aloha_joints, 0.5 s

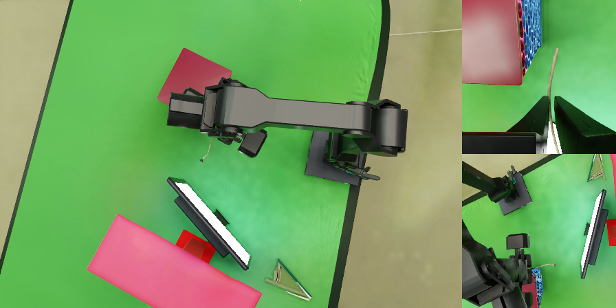R joints 6 91 84 -74 3 112, 311 25 186, 15 -3 -99, -95 28 -15, 3. Camera 253 146 1005, 2 -9 -100, -98 -21 0
[0.104, 1.592, 1.458, -1.291, 0.045, 1.953, 0.03]

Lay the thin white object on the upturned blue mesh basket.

[0.010, 1.637, 1.521, -1.287, 0.032, 1.858, 0.00]
